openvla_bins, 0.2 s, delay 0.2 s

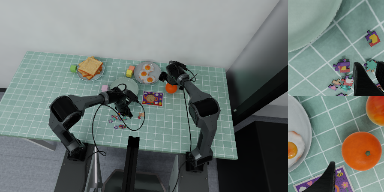R 165 -72 1032, 10 25 96, 88 43 -21, 99. L -115 93 1006, 0 43 90, 71 63 -30, 22. Camera 979, 2 -46 -89

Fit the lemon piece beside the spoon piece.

128 128 128 128 128 128 255 125 128 130 127 127 128 54
